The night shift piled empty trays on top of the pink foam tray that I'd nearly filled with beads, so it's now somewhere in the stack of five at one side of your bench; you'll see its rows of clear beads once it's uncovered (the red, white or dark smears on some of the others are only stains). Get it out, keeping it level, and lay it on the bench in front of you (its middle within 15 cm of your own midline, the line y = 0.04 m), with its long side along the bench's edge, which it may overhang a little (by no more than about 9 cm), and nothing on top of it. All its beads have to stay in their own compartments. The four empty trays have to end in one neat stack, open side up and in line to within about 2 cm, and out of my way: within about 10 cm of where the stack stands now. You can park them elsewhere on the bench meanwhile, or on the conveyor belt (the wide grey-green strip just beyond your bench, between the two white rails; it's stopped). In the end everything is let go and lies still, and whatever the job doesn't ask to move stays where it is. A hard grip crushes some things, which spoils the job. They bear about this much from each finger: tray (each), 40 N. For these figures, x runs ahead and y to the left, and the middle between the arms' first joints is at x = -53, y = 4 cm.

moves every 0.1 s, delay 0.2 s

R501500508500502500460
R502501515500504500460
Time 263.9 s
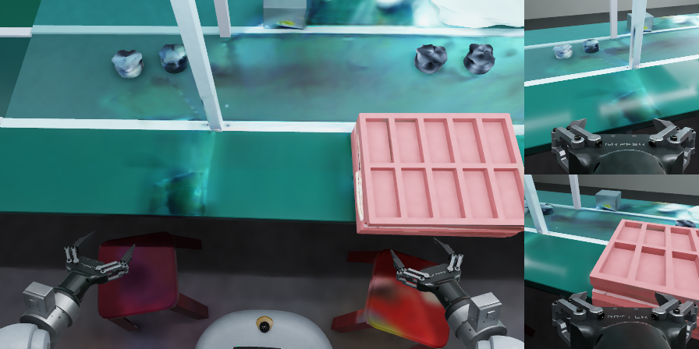C568 R583713293480552583597500523102e575677147 L414712296520555581597500476102e411668147

R502501532502508500460
R503501545502512500467e512530533
R501500552502513502479e530523538
R500501552502512501489
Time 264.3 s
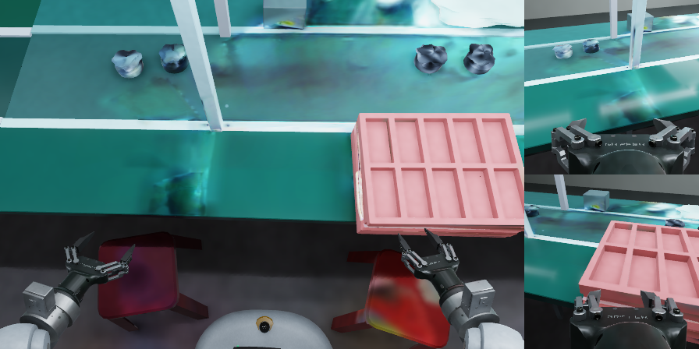C568 R586714302489552585599500513056e577683152 L414712296520555581597500476102e411668147

R499503538501508500500
R497503524500504500500e529501524
R499502511e516498512
R499500503
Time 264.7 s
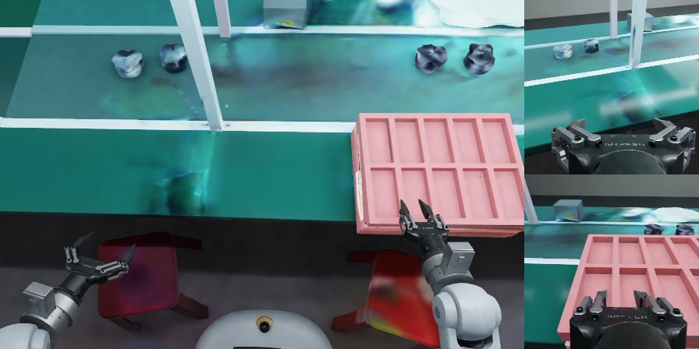C568 R587714320502549587600501496041e590689166 L414712296520555581597500476102e411668147

R499501500
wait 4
R499507500
R498513500
R497522498e516487498
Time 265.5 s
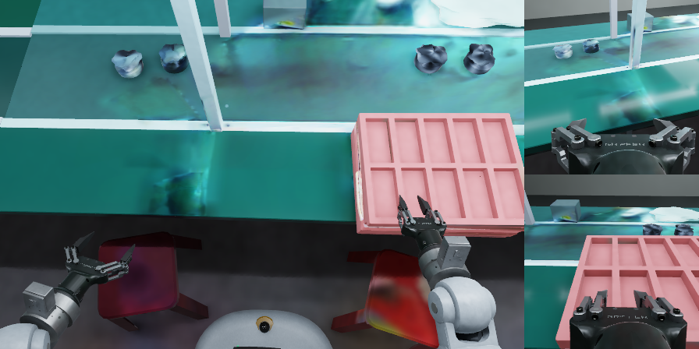C568 R587714322503549587600501496041e594688168 L414712296520555581597500476102e411668147

R496527498e521484499
R496525497
R497518498
R500508499500499500466e508494501
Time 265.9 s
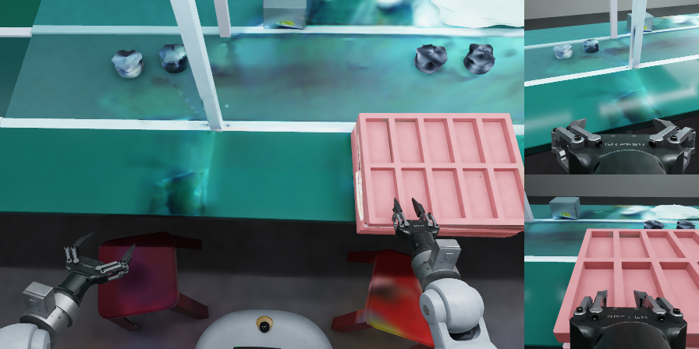C568 R586722322503549587600501496041e598685168 L414712296520555581597500476102e411668147

R500503499500499500466e508494501
R501501499499500499477
R500501499500500500493
R500501499500500500492
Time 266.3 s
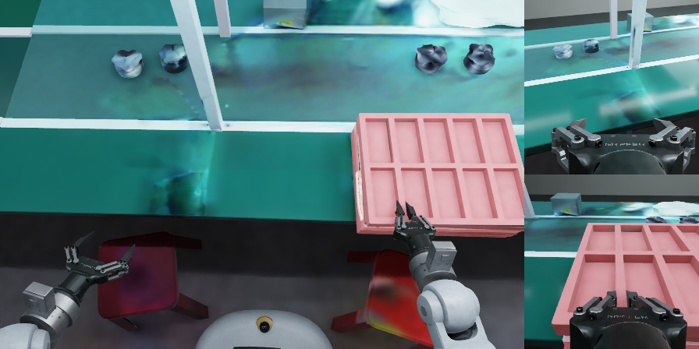C568 R585725322503549587600501496015e600683168 L414712296520555581597500476102e411668147

R500501499500500500492
R500494500
R500488500
R500484500e517488504
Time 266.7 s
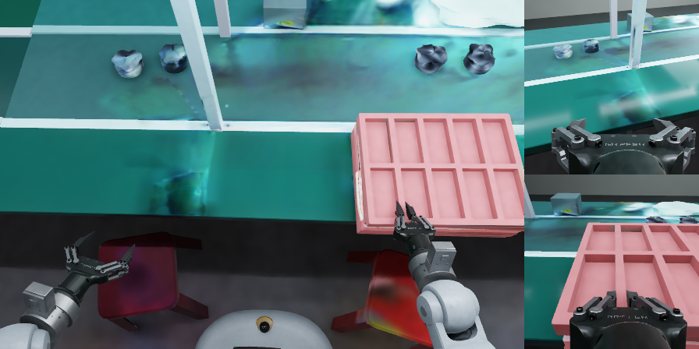C568 R585725321503549587600501496015e601682168 L414712296520555581597500476102e411668147

R500481501e522483505
R500487501
R500493501
R500497501
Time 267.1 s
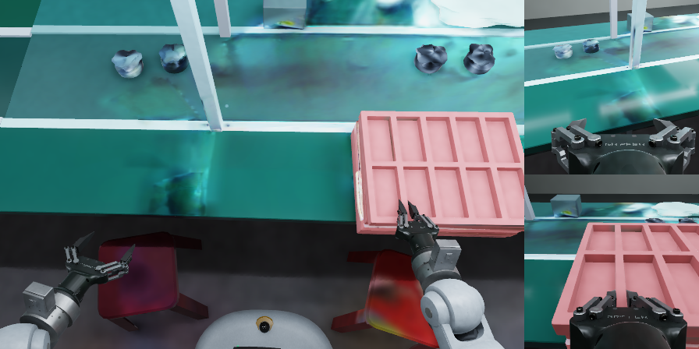C568 R585720321503550587600501496015e605679169 L414712296520555581597500476102e411668147

R500497501
R500497501
R500497501
R500498501
hold
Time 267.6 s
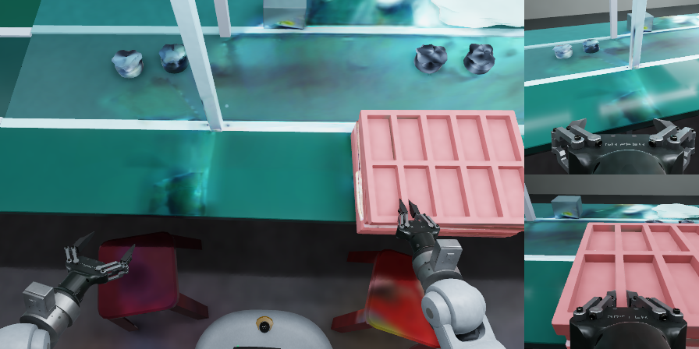C568 R585719321503550587600501496015e606679169 L414712296520555581597500476102e411668147

hold
R496500507
R492500514
R482501530e515513541
R475501543e516519558
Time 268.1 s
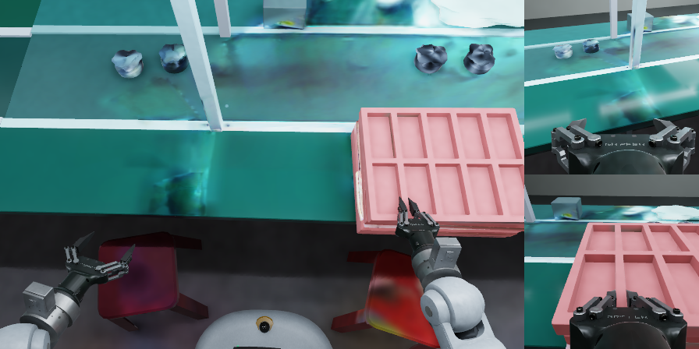C568 R585719323503549587600501496015e606680172 L414712296520555581597500476102e411668147

R469499554
R465500558
R464499561e485529574
R464499561e485520574
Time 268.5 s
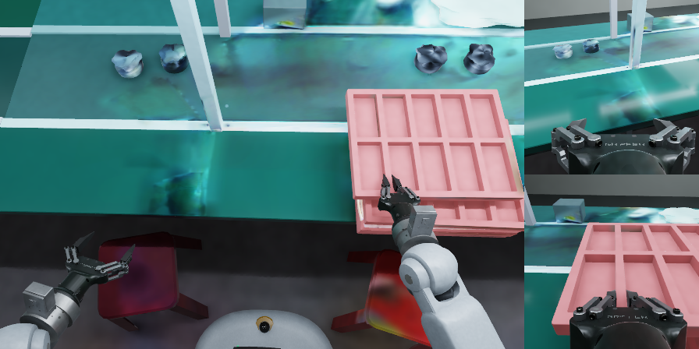C568 R576719341503550587600501496015e609689193 L414712296520555581597500476102e411668147

R466500561
R464501560
R465501560
R465500561e476497568
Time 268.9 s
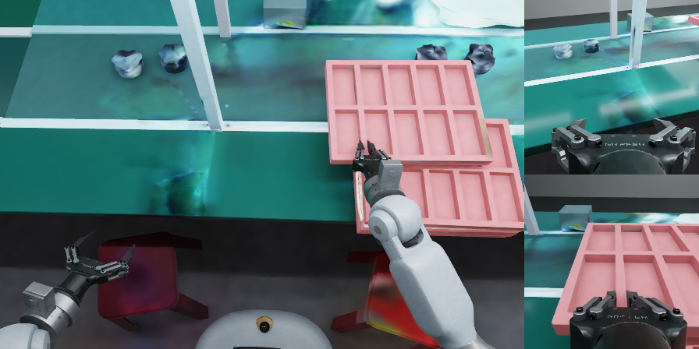C568 R563719365503549587600501496015e602697221 L414712296520555581597500476102e411668147

R465501560e478489567
R467500561499500499490
R465502559
R465501559
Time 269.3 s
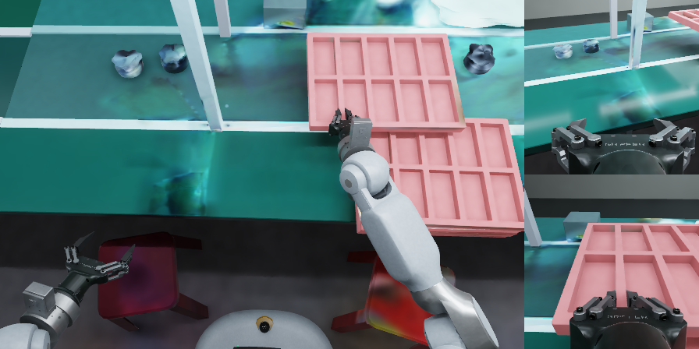C568 R550718389503549587600501496015e592697246 L414712296520555581597500476102e411668147

R472509549e476476548
R477516540e482476540
R488533526
R490544516
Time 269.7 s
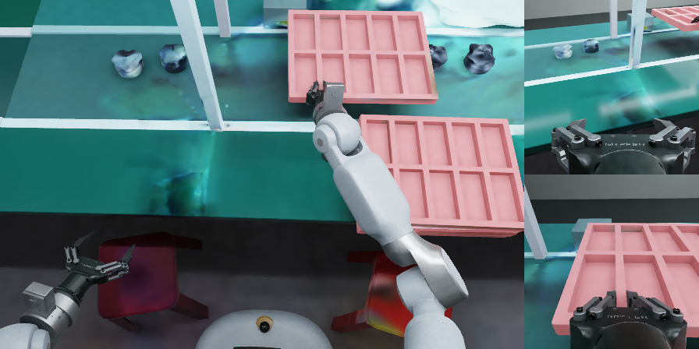C568 R538720411502549587600503496015e580691266 L414712296520555581597500476102e411668147

R496559505
R499565500
R500558497
R500549496
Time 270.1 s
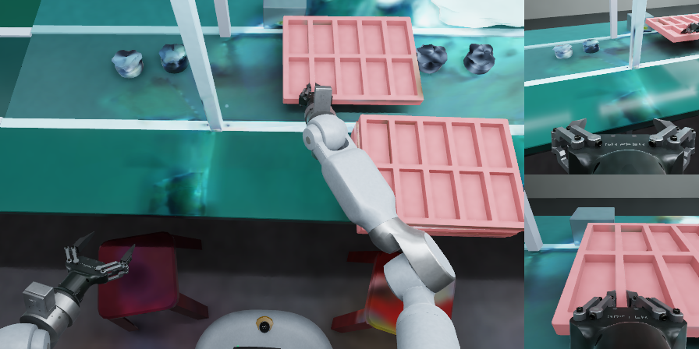C568 R535736418502548587600502496015e574689271 L414712296520555581597500476102e411668147

R499529499
R498518499
R498506500500500499526e500495505
R497503500500500499526e502495505
